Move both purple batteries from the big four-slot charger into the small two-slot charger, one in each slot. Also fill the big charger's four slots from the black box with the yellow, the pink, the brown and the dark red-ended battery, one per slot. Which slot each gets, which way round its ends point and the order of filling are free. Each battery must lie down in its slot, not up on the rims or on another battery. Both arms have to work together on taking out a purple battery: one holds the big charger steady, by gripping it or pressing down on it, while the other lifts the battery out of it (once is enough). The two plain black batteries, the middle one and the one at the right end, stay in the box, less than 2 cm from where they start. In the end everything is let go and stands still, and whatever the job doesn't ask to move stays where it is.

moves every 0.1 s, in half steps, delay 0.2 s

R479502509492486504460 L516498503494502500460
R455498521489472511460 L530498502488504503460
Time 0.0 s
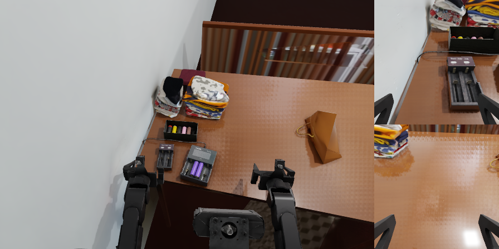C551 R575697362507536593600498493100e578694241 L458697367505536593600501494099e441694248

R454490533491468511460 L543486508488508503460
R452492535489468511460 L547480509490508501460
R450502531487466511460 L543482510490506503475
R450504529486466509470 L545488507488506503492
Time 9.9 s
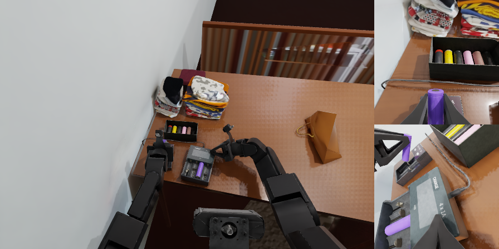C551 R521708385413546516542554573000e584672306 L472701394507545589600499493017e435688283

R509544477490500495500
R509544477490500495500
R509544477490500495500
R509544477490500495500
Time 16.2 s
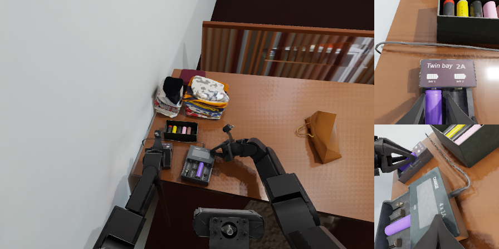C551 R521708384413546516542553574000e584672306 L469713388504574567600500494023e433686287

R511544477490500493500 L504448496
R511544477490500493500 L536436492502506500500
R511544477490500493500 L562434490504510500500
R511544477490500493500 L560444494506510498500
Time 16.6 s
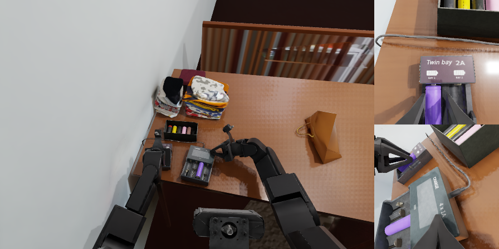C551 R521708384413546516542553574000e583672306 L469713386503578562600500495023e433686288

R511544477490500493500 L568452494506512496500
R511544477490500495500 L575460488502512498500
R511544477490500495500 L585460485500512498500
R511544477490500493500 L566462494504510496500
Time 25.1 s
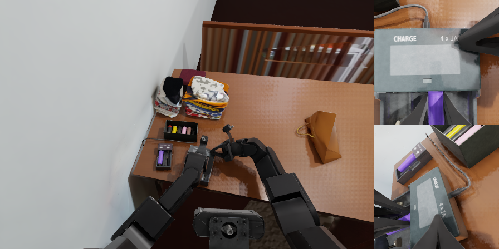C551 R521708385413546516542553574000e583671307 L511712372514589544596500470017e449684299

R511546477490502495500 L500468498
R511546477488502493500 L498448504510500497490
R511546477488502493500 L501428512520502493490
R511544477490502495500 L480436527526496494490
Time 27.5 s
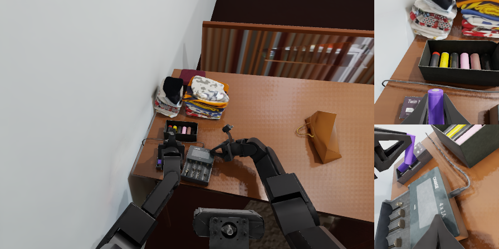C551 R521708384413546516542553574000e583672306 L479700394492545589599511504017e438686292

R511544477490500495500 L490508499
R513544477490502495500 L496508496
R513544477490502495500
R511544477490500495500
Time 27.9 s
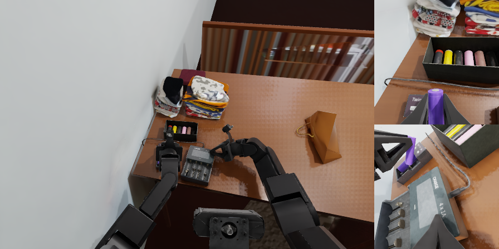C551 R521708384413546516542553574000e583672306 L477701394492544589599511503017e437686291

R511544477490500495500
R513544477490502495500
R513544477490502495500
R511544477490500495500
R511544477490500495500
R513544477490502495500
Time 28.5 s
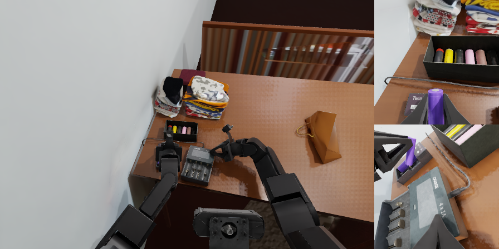C551 R521708384413546516542553574000e583672306 L477702394492545589599511504017e437686290

R513544477490502495500 L498502502
R511544477490500495500 L494506504502500498490
R511546477490500495500 L494514500500498498490
R513546477490502495500 L494522496
R513546477488502495500 L498524494494500502490
R511544477488500495500 L494530492492498502490
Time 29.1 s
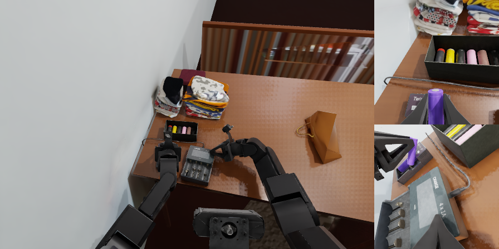C551 R521708384413546516542553574000e583672306 L476703394492544590599510504017e437686290

R511544477490502495500 L495536484488498503490
R511544479490502495500 L495548478484498503490
R511544477490502495500 L492556470478500503490
R513544477490502495500 L492564466474498504490
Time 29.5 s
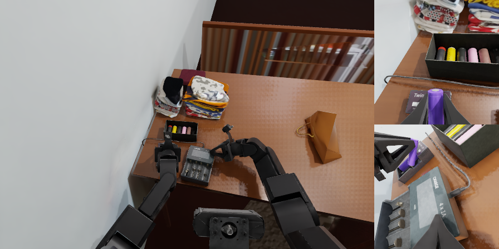C551 R521708384413546516542553574000e583672306 L476704394492545589599510504017e437686290

R511544477490502495500 L494558470480500503490
R511544477490500495500 L494562468478500505490
R511546477490500495500 L492568464474500506490
R513544477490502495500 L492570464474500506490
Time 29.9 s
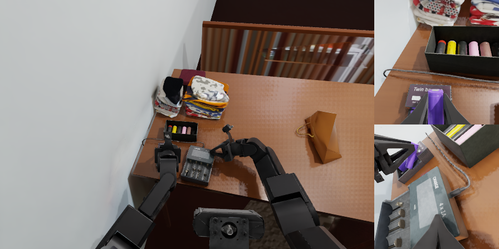C551 R521708384413546516542553574000e583672306 L476705393491549587599510504017e437686290

R513546477490502495500 L490570467476500507490
R511544477490500495500 L490572463470500508490
R511544477490500495500 L491574456466500508490
R513544479490502495500 L489574455466500506490
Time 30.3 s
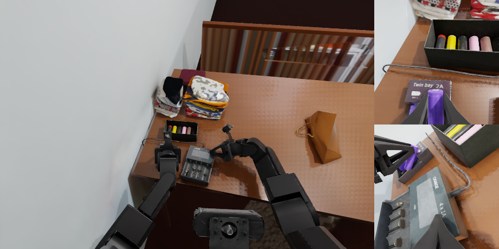C551 R521708384413546516542553574000e583672306 L476706391491555583599510504017e437686290

R513546479490502495500 L489576453464500506490
R513544477490502495500 L490572459472500508490
R513544477490500495500 L490570463478502507490
R513544477490500495500 L492570464480502507490
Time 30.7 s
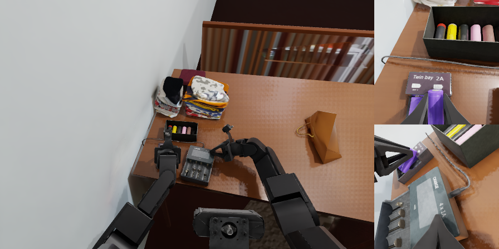C551 R521708384413546516542553574000e583672306 L476707390491563577599510503017e436685292

R513544477488502495500 L490570465480500507490
R513544479488502495500 L490570465480500505490
R511544477490502495500 L490570465480500505490
R511544477490502495500 L490570465480500505490
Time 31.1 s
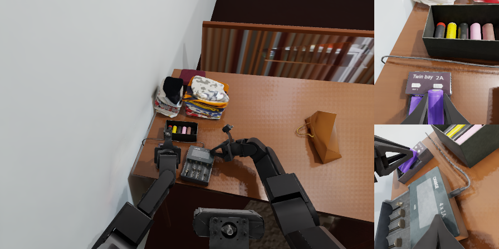C551 R521708384413546516542553574000e583672306 L476707389491564577599511502017e436685292

R511544477490500495500 L492570464480500505490
R511544477490500495500 L494572458476500507490
R511546477490502495500 L495576454470500508490
R511544479490502495500 L497576454473500510490
R511544477490500495500 L497576452474500508490
R513546477490500495500 L497576448476500507490
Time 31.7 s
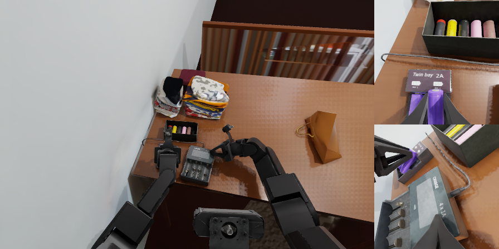C551 R521708384413546516542553574000e583672306 L476707389491566575599511502017e436685293

R513544479490502495500 L495576448476500505490
R513546479490502495500 L497576450478502505490
R513544479490502495500 L495574452478502505490
R513544479490500495500 L494558464484502507490
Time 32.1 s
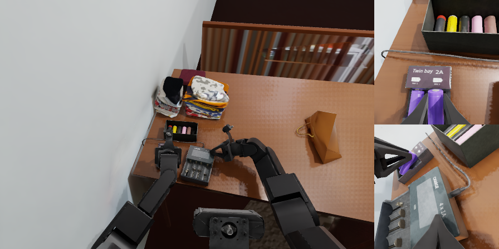C551 R521708384413546516542553574000e583672306 L476709387490569572599512502017e436685293

R513544479490500495500 L493536478488500505490e498502492
R513546479490502495500 L493536478488500505490
R513544479490502495500 L493536478490500505490
R513546477488502493500 L493534478490500505490
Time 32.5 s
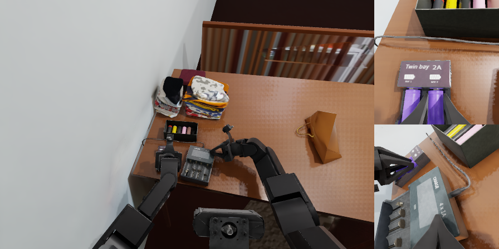C551 R521708384413546516541553574000e583672306 L476713384490571569599513501017e435685291

R513546477488502495500 L493536478490500505490
R511544477490502495500 L495536478490500505490
R513544477490502495500 L495536478490500505490
R513544477490502495500 L493536478490500505490
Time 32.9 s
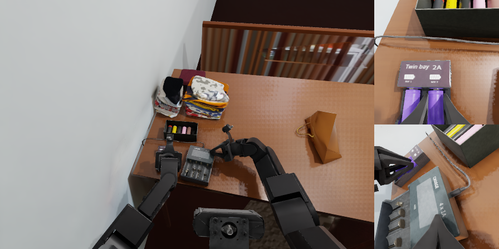C551 R521708384413546516542553574000e583672306 L476713384490571569599513501017e435685291

R513544479490502495500 L495534482486502493490
R511544477490502495500 L495532486483504479490
R513544477490502495500 L495530490483504483490
R513544477490502495500 L496528494487504491490
R511544477490502495500 L500524498490504497490
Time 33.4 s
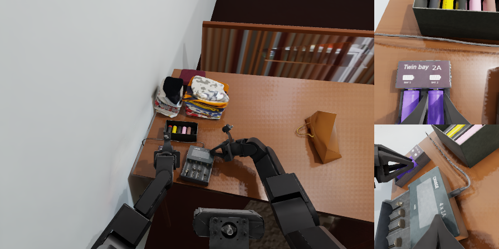C551 R521708384413546516542553574000e583672306 L477713385498574567600504499017e434685291

R513544477490502495500 L500522502492504502490
R513544477490502495500 L504520506494504502490
R513544477490502495500 L506516508494504502490
R513544477490502495500 L504516502494502502514
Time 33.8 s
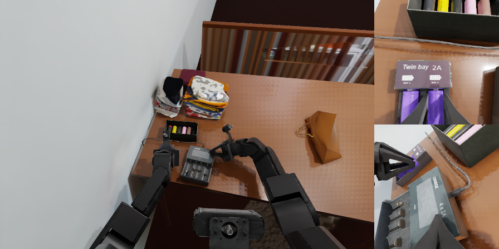C551 R521708384413547516542553574000e583672306 L477713386504576565600498495017e433684291

R511544477490502497500 L502518498494502502506
R513544477490502497500 L502516494
R513546477490502495500 L502514494
R513546477490502495500 L504514494
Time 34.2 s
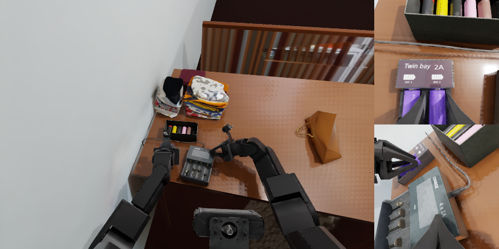C551 R521708384413547516542553574000e583672306 L478713388505576565600499494023e434684293

R513544477490500495500 L504514494
R513546477490500495500 L502508498
R513544479490502495500 L502500500
R513544479490502495500 L502476498
R513544477490502495500 L504452496
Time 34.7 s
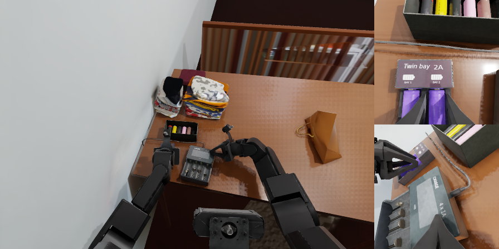C551 R521708384413546516542553574000e583672306 L478713388505577564600499494022e434684293

R513546479490502495500 L507434520500502502500
R513544477490502495500 L507424548502504502500
R513544477490502495500 L506428576500504502500
R513544477490500495500 L507448578496502500500
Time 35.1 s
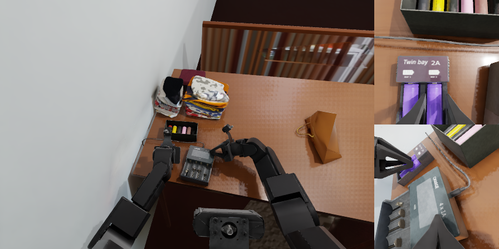C551 R521708384413546516542553574000e583672306 L478711385505581558600499493022e433683295

R513544477490502495500 L504470568492500500500
R513544479488502495500 L510482568490502501500
R513544477490502495500 L516484575490504501500
R513544477490502495500 L512486573490502501500
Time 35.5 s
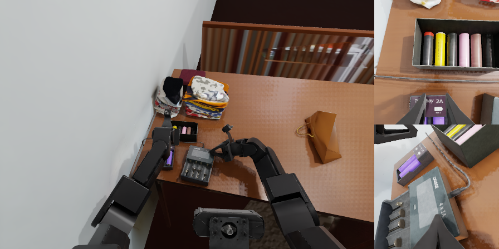C551 R521708384413546516542553574000e583672306 L478700400505584555600500491022e435673310

R513544477490502495500 L508496572488500503500
R513544477490500495500 L510508568488502503500
R513544477490500495500 L508510560488502501500
R513544479490502495500 L502520536492498500500
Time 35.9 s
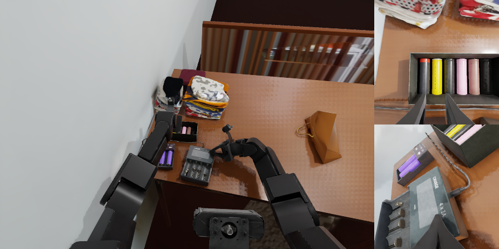C551 R521708384413546516542553574000e583672306 L481699414506588548599500488022e441664322

R513544479490502495500 L499528518
R513544477490502495500 L506532508
R513546477490502495500 L508522508
R513544477490502495500 L508506508
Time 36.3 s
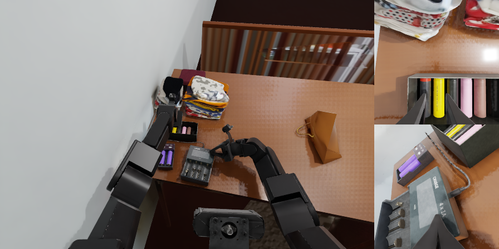C551 R521708384413546516542553574000e583672306 L481704421505590544599500489022e446657329

R513544477490500495500 L509494512
R513544477490500495500 L509492514
R513546479490502495500 L513498511
R513544479490502495500 L511500509
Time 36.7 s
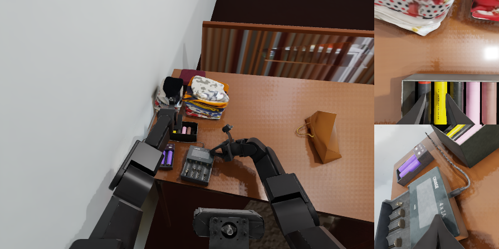C551 R521708384413546516542553574000e583672306 L480709421505590543599500489022e448657329

R513546477490502495500 L511500509
R513544477488502495500 L509494510
R513544477490500495500 L511488509
R513544477490502495500 L511484511
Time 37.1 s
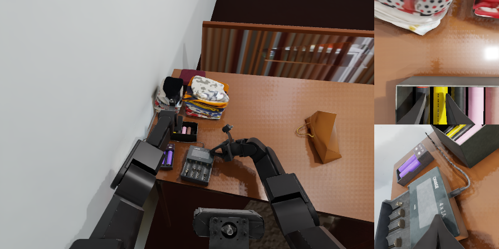C551 R521708384413546516542553574000e583672306 L480712421505590543599500489022e449656330

R513546479490502495500 L513484509
R513544477490500495500 L513482509
R513546477490502495500 L511482509
R513544479490502495500 L509484510
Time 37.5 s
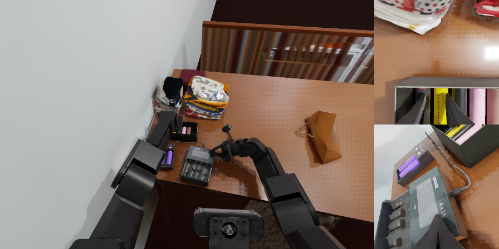C551 R521708384413546516542553574000e583672306 L480712422505590542599500489022e449656330

R513544477490500495500 L504490506
R513546477490502495500 L504496502
R513544479490502495500
R513544477490500495500
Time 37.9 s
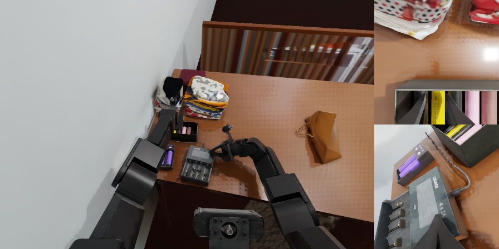C551 R521708384413546516542553574000e583672306 L481710423505590544599500489022e450655330

R513544477490502495500
R513546479490502495500
R513544477490500495500 L500504500
R513546477490502495500 L502508500500502500500
R513546477488502495500 L504510500
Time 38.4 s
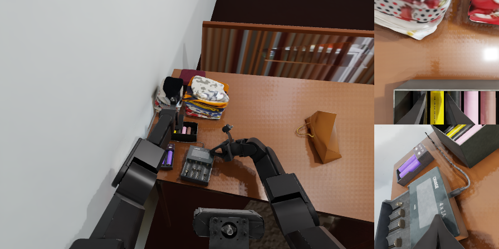C551 R521708384413546516542553574000e583672306 L482710423505590544599500489022e450655330

R513544477490500495500 L502512498
R513544477490502495500 L500512500
R513544479488502495500 L500512502
R513544477490500495500 L498514500
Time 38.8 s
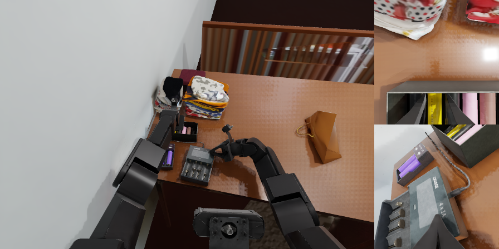C551 R521708384413546516542553574000e583672306 L483712423506590544599499488022e451655331

R513544477490502495500 L496514500
R513546477490502495500 L498514500
R513544477490500495500 L498516498
R513544477490500495500 L498510498
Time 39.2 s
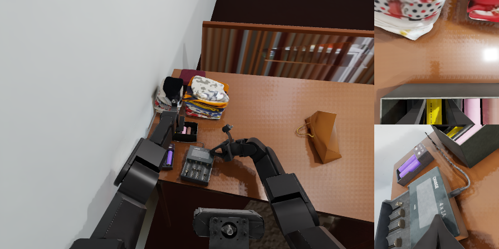C551 R521708384413546516542553574000e583672306 L483714423506589544599499487022e452654331

R513546477490502495500 L498504500
R513544479490502495500
R513544477490502495500
R513544477490502495500
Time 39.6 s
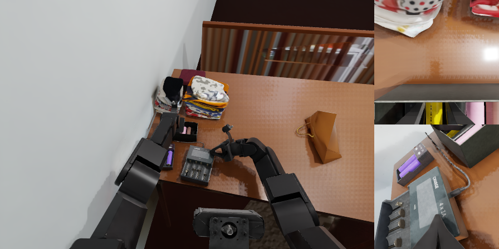C551 R521708384413546516542553574000e583672306 L483716423506590544599499488022e452654331

R513544477490500495500
R513544477490502495500
R513544479490502495500
R513544477490500495500 L498500500500500502478
R513544477490500495500 L500500500500500502478
R513544479490502495500 L500500500500502500484
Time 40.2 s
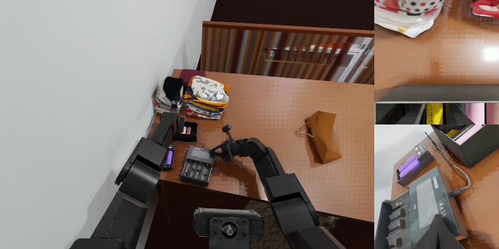C551 R521708384413546516542553574000e583672306 L483715423506590544599499488022e452654332

R513544479490502495500 L500500500500502500484
R513546477490502495500 L498500500500500502484
R513544477490502495500
R513544477490500495500
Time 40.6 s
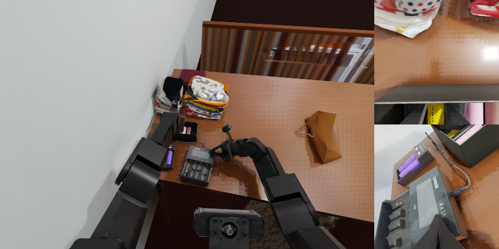C551 R521708384413546516542553574000e583672306 L483715423506590544599499487017e452654331

R513544477490502495500 L498484502504500500490
R513544479490502495500 L498470504510500499490
R513544477490500495500 L502440506518502497490
R513544477490502495500 L496430500520500497490
R513546479490502495500 L486418503522500499490
R513546477490500495500 L494414502522502499490
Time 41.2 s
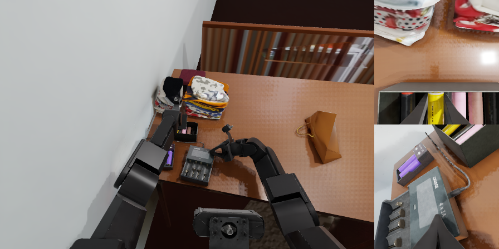C551 R521708384413546516542553574000e583672306 L486710423508588548599499487017e451656330

R513544477490502495500 L513438475520504497490
R513546479488502495500 L525470444516506497490
R513544477488502495500 L530498426510508497490
R513544477488502495500 L517502451506506500490
